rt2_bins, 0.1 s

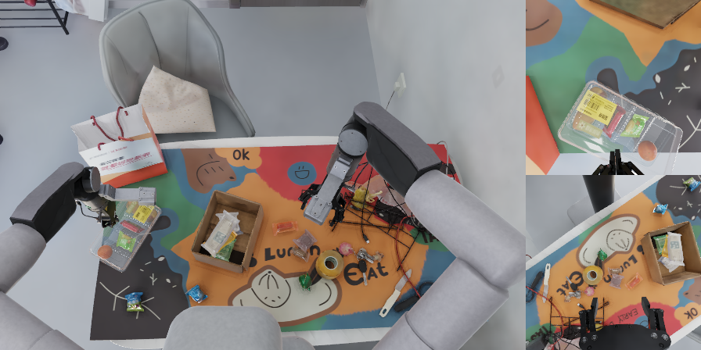R 372 -184 303, -28 20 -94, 56 83 0, 70. L 447 368 91, 0 0 -100, -100 -2 0, 0. Camera 47 -30 1237, 42 -2 -91, -4 -100 1

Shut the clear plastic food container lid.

0 128 128 128 128 128 128 0 129 129 125 128 128 128 255
